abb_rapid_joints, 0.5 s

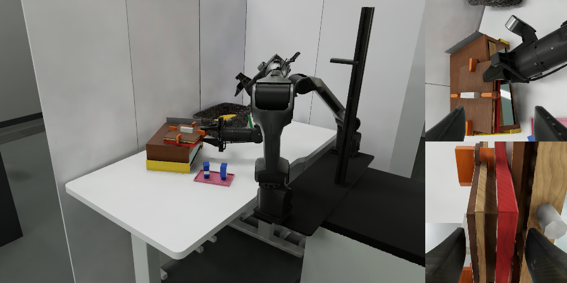R joints 52 137 -75 19 -58 80, 421 120 120, 82 57 -1, -1 -1 -100, 45. L joints -62 55 -52 42 55 9, 226 130 304, 71 -31 -63, -70 -27 -66, 49. Camera -441 1112 636, 59 -71 -38, -77 -64 1
T_ROB_R: MoveAbsJ [52.5,136.8,-74.6,18.8,-58.3,80.2], vmax, fine, tool0;
T_ROB_R: g_MoveTo 45.4;
T_ROB_L: MoveAbsJ [-61.7,55.2,-51.6,42.0,55.0,9.0], vmax, fine, tool0;
T_ROB_L: g_MoveTo 49.2;

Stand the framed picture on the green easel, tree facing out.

T_ROB_R: g_MoveTo 45.6;
T_ROB_L: MoveAbsJ [-69.9,44.4,-42.2,47.0,53.6,19.1], vmax, fine, tool0;
T_ROB_L: g_MoveTo 50.3;
